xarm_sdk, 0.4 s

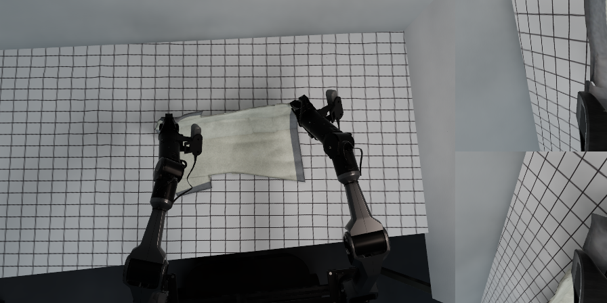R 548 -145 206, 64 37 -67, -61 -29 -74, 12. L 517 230 200, 74 7 -67, -67 11 -73, 12. Camera 240 65 1461, 14 0 -99, -4 -100 0
right.set_servo_cartesian([547.6, -145.1, 206.0, -132.0, 2.5, -62.0])
right.set_gripper_position(99)
left.set_servo_cartesian([517.2, 230.4, 199.8, -132.2, 7.4, -90.9])
left.set_gripper_position(98)

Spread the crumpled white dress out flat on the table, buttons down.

right.set_servo_cartesian([583.1, -142.1, 157.5, -133.1, 3.7, -62.1])
right.set_gripper_position(0)
left.set_servo_cartesian([556.3, 229.4, 165.3, -130.9, 6.2, -91.2])
left.set_gripper_position(0)
